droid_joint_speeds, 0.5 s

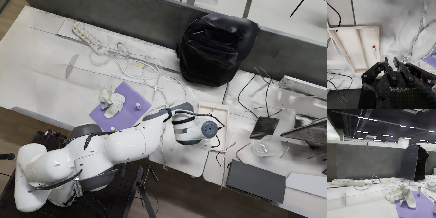R joints -62 47 10 -83 12 130 -69, 469 -563 116, 22 13 -97, -11 99 10, 27. Camera 172 -488 1243, 29 10 -95, 32 -95 0

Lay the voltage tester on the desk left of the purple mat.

[-0.02, 0.25, 0.03, 0.36, -0.02, -0.05, -0.15, 0.69]
